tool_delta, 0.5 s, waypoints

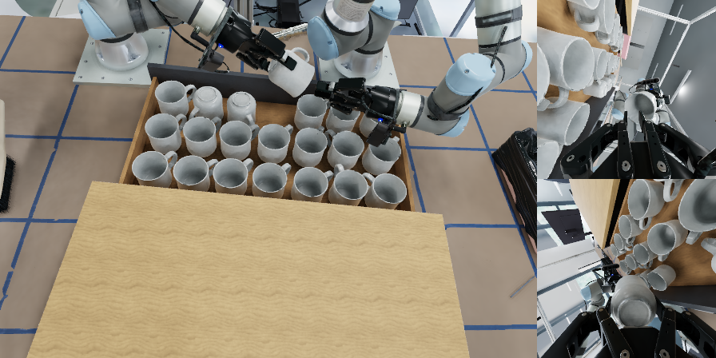R 76 550 593, 85 50 -20, -34 78 52, 76. L 162 589 577, -97 -1 24, -5 -97 -25, 26. Camera 795, 6 87 49, 100 -7 0

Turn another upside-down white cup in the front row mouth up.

R499494497523490496460 L502502506487498512499
